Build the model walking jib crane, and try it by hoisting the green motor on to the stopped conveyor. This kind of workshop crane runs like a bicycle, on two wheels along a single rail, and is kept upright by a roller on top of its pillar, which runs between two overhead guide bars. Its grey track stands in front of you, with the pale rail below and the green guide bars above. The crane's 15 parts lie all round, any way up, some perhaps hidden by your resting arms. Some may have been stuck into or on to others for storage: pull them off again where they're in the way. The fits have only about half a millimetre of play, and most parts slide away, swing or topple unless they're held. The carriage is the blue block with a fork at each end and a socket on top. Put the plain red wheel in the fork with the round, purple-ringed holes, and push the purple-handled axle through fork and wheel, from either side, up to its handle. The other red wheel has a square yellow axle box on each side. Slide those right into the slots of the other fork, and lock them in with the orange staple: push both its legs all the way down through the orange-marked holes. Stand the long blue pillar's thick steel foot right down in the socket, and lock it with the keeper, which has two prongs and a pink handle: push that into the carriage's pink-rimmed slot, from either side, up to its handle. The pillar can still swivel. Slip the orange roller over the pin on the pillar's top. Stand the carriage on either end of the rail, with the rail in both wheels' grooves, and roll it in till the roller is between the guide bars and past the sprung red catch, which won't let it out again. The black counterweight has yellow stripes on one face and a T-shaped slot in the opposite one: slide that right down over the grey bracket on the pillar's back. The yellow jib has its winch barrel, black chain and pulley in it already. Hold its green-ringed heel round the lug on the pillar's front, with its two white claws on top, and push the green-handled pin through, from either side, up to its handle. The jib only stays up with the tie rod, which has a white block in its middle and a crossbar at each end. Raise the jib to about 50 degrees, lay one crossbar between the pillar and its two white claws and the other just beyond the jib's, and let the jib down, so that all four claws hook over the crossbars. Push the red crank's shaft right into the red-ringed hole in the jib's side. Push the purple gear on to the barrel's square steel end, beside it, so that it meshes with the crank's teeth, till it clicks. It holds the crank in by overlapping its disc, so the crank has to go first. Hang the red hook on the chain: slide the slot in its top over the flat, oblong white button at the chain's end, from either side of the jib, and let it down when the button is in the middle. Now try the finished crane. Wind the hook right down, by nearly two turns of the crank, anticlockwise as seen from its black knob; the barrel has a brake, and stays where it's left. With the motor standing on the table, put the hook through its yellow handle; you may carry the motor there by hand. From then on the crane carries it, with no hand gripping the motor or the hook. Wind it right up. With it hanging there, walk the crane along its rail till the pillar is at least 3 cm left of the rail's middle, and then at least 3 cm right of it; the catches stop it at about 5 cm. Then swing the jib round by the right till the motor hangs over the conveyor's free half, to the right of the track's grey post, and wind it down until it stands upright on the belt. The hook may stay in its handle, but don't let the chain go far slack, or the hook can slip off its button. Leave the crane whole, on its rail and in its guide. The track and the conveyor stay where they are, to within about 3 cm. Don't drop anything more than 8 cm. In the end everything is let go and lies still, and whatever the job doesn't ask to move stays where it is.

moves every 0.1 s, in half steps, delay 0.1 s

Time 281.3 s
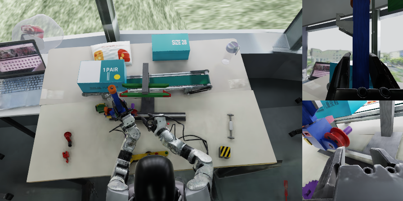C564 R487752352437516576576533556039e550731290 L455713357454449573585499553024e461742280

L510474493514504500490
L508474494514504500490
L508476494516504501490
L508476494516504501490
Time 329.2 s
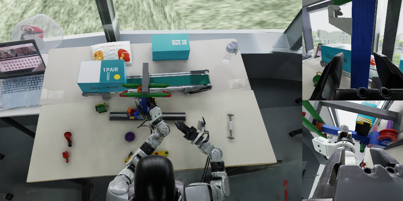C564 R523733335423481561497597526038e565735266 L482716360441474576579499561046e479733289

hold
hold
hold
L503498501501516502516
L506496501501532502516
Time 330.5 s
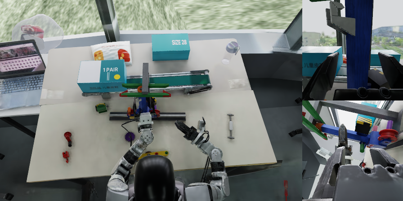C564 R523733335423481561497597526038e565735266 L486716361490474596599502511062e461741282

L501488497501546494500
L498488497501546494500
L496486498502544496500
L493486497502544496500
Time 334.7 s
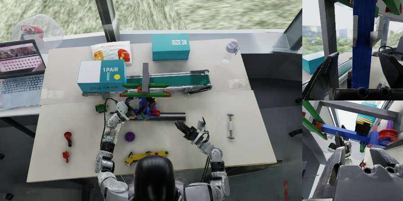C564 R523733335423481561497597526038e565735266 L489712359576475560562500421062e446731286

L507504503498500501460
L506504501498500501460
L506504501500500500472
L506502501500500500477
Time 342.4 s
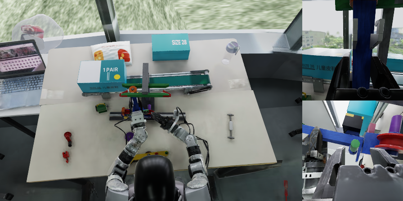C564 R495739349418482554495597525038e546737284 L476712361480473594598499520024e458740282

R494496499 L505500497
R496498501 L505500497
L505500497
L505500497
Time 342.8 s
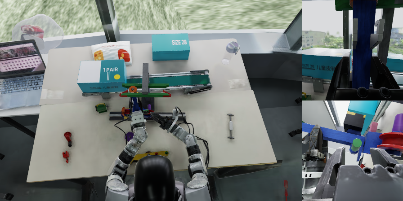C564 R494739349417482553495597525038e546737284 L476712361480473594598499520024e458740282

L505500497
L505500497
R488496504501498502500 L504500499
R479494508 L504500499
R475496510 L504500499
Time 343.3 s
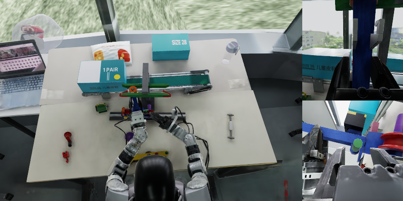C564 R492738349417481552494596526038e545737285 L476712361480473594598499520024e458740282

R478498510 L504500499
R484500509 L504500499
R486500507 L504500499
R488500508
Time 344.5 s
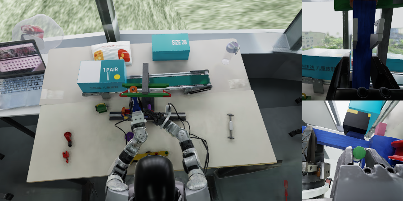C564 R486737353417481552494596526017e540734289 L476712361481473594598499520024e458740282

R499500498500500500484
R499500498500500500484
hold
hold
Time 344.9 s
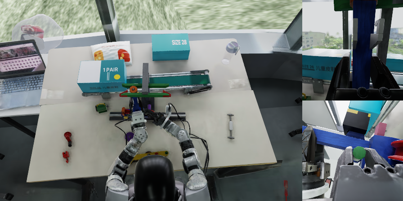C564 R486737353417481552494596526017e540734289 L476712361481473594598499520024e458740282

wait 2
R503500501
R506500501
R510500500
R514500503
R517500503
R521500505
R517500503
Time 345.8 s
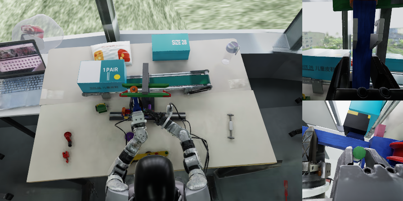C564 R487737353417481552494596527017e541734290 L477712361481473594598500519024e458740282

R517500503
R518500505
R517500503
R518500505
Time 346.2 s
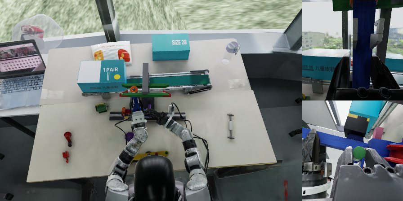C564 R490737353417481552494596527017e542733290 L477712361481473594598499519024e458740282

R518498505
R519498506
R519494506
R523494508
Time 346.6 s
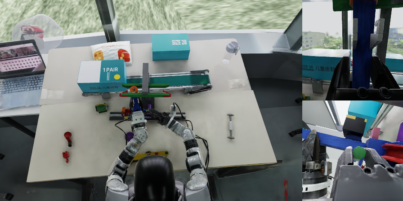C564 R492738353416482551495597525017e544733290 L477712361481473594598499519024e458740282

R520492508
R515492507
R509492506
R507492507
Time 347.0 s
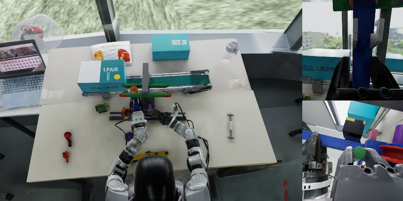C564 R494738353416482551495597525017e545732290 L477712361481473594598499519024e458740282

R507492507
R507492507
R506492505
R506492505
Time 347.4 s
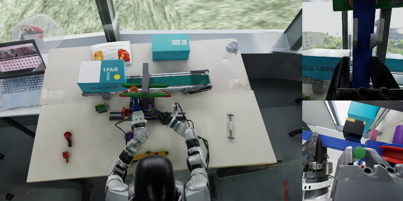C564 R494738354416482551494597525017e545732291 L477712361481473594598499519024e458740282

R506492505
R506492505
R506492505
R508492504
R506492505
R505494504
R505496504
R505496504
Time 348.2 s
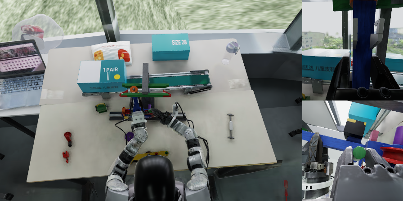C564 R494738354416481552494597526017e545732291 L477712361481473594598499519024e458740282

R505496504
R505496504
R505496504
R505496504
R505496504
R505496504
R505496504
R505496504
R502496503
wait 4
L497500499500500500524
L497500499500500500524
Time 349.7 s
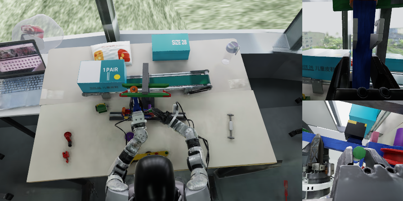C564 R494737354417481552494596526017e545732291 L477712360481473594598499519026e458740282

L500500500500500500519
hold
hold
hold
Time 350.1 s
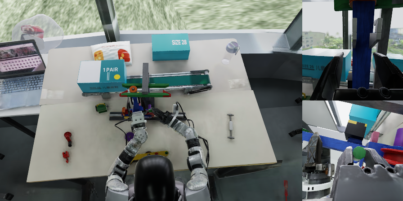C564 R494737354417481552494596526017e545732291 L477712360481473594598499520046e458741281

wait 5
R512498496 L505500472
R526496492 L509502443
R531498478501498497490 L493508427492500498500
R529504468501496494490 L471512430485498496500
R523502467502496492490 L465516442484500494500
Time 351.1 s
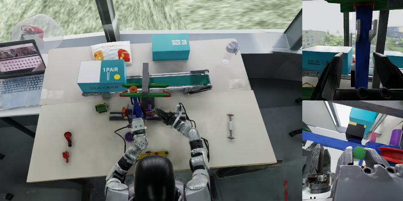C564 R500737352416483552496597525017e549733288 L475714350480478595598500521046e455743275

R517504461502496489490 L450520457480498492500
R514508456503496486490 L438524467477498492500
R511508453503494486490 L432526472474496491500
R511508453504494485490 L431528475474496491500
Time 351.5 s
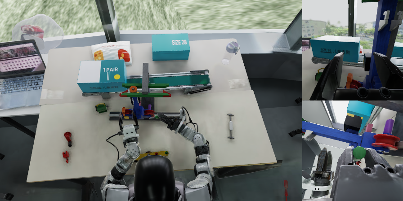C564 R502739346414488550502597526017e553736282 L466718344477489597597498523046e450744268

R511512453503496486490 L430530476473496492500
R511512453503496486490 L431530477473498492500
R511512453503496486490 L430530476473498492500
R513512452503496483490 L429532474473498492500
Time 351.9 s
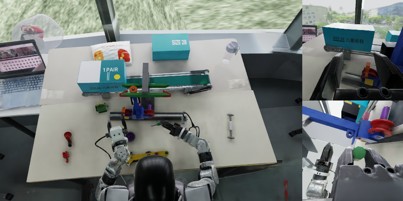C564 R505741338412496548510596528017e557737276 L454723340474506596596497526046e445743262

R511514453503496483490 L430532476474496491500
R511512453503496483490 L430532476474496491500
R513516452501496484490 L427534475472496491500
R514516454501496484490 L425536476470496492500
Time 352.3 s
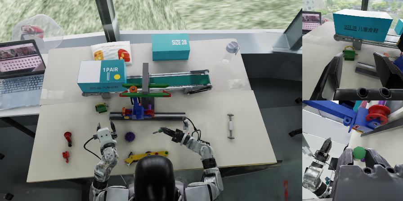C564 R507744330411504546519594530017e561738269 L441728336472521594596497529046e440741257

R514516454501496484490e509502460 L424536475472496491500
R513518452502498482490e509502457 L423538473472496491500
R514520454501498480490 L426536474472494491500
R516520453501496480490 L426534474472494491500
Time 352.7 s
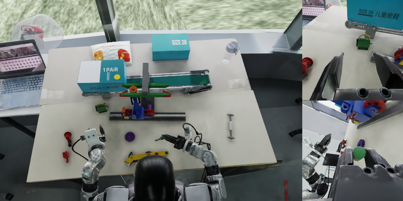C564 R509746322411511544527591531017e563738262 L429734331472538588595497531046e434736253

R516520453502496482490 L423534473470494489500
R516522453502498482490 L422534471472494491500
R516520453502498482490 L422534471472494491500
R517520451502498482490 L421534470472494491500
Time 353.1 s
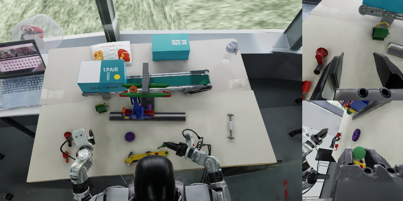C564 R511749313411521541536587533017e566736255 L415740327472555579594498534046e429729251

R517520454502498482490 L422530471474492491500
R516518457502498482490 L423532473474492491500
R514516461501498484490 L428528477475492493500
R513516466501498487490 L436528478478494496500
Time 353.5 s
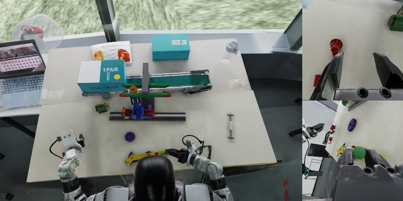C564 R513751306413528540543584535017e568734249 L405745323474566570593498536046e425724251

R512514472502498489490 L447524480482494495500
R510512479500500490490 L461514486489494498500
R511512480499500491490 L468512493492496498500
R509512482497500492490 L476510500
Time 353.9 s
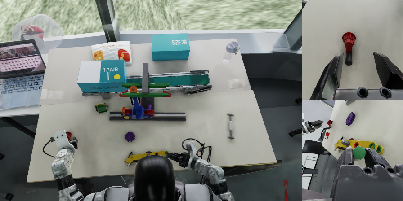C564 R514752302414532539546581537017e569732245 L398750321475574563592499538046e423719252

R510514483497500492490 L475510503
R509512484498500494490 L477508502497496502500
R509512484498500494490 L477504502
R510512483498502494490 L478504500496496501500
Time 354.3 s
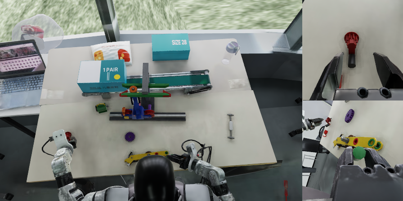C564 R515753301414534539548579537017e569731244 L396752322475575561592499539046e423718254

R510512483498502494490 L478506500
R508510487 L480502499
R506510491 L483498497
R506510491 L487494495
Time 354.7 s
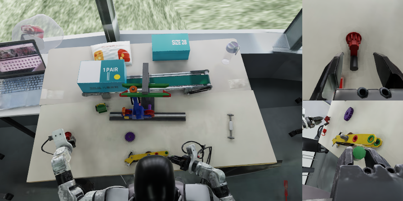C564 R515753299415535539549578538017e569730242 L394755323476576560592498539046e423718256

R506510491 L488490496
R506510491 L488490496
R507508493 L489490495
R506510491 L489490495
R506510491 L489490495
R504510492 L489490495
R504510492 L489490495
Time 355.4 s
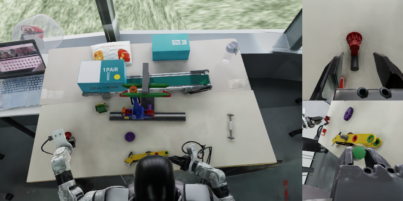C564 R515753299415535539550578538017e569730242 L394754322475576560592499539046e423718256

R504510492 L492492498
R504508492 L492494498
R504508492 L492492498
R504510492 L493492500
R504510492 L493494497
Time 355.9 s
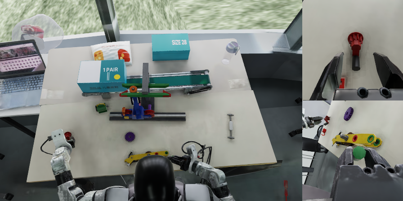C564 R515753299415535539550578538017e569730242 L393754322475576560592499539046e423717256

R504510492 L493494497
R504510492 L493494497
R504510492 L494494499
R504506495 L494494499
R502504496 L494494499
L494494499
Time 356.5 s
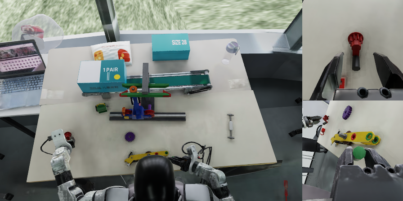C564 R516754299415536539550578537017e569730241 L393754322475576560592499539046e423717256

L494494499
L494494499
L494496499
L496498498
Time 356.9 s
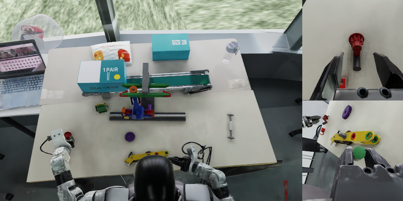C564 R516754298415536539551578537017e569730241 L393754322475576560592500540046e423717256

hold
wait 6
L497510509
L493520517
L493522515
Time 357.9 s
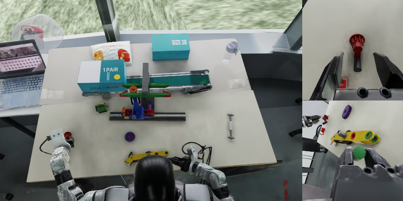C564 R516754298415536539551578537017e569730241 L392754323474575560592499540046e423717256

L494526509
L497526509
L498524511
L498524508
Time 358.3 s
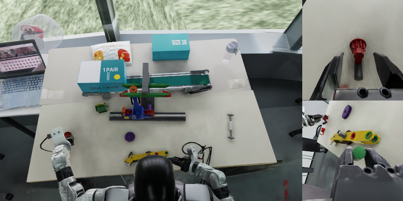C564 R516754298415536539551578537017e569730241 L391757326474575560592500540046e423718259

L501518504
L501514504
L503514505
L503512505499500498460
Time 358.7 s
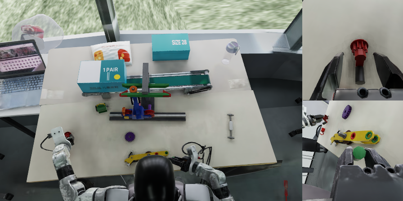C564 R516754298415536539551578537017e569730241 L390758327473576560592500540046e423718261

L504510502499500498460
L506506501499500498469
L506506501499502498484
L506506501499502498484
